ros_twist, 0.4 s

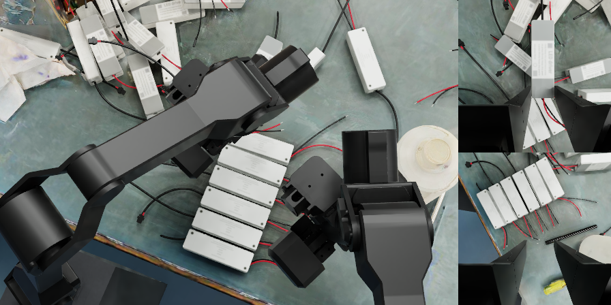R 235 -90 142, 11 24 -96, 90 -43 0, 35. L 323 92 86, 17 23 -96, 92 -38 7, 27. Camera 83 -21 997, 21 9 -97, 37 -93 0

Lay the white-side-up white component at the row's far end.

right_twist: {linear: {x: -0.081, y: -0.137, z: 0.076}, angular: {x: 0.24, y: -0.14, z: -0.64}}
right_gripper: {position: 0.036}
left_twist: {linear: {x: 0.086, y: -0.184, z: -0.044}, angular: {x: 0.02, y: -0.10, z: 0.86}}
left_gripper: {position: 0.020}
